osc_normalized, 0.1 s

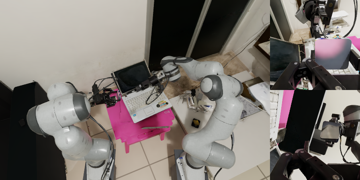R 453 60 362, -45 88 -16, -31 2 95, 81. L 397 189 367, 33 -91 -24, -94 -30 -14, 65. Camera -190 40 1388, 53 3 -85, 1 -100 -2

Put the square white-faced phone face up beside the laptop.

[-0.014, -0.004, 0.006, 0.019, 0.048, -0.029, -0.83, 0.013, -0.048, -0.001, -0.034, -0.009, -0.003, 0.45]
